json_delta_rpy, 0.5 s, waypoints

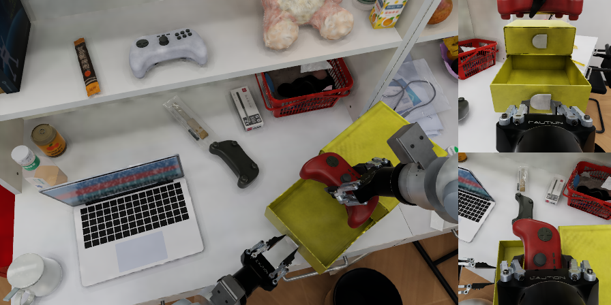R 406 -198 255, 44 23 -87, 46 -89 0, 64. L 333 -95 116, 44 -81 -39, -88 -48 0, 37. Camera 175 73 922, 45 -10 -89, -21 -98 0

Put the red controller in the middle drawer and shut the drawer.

{"right": {"position": {"x": -21.3, "y": 35.5, "z": -47.3}, "rotation": {"roll": -0.1, "pitch": -0.1, "yaw": 0.2}, "grip": 0.23}, "left": {"grip": 0.00}}
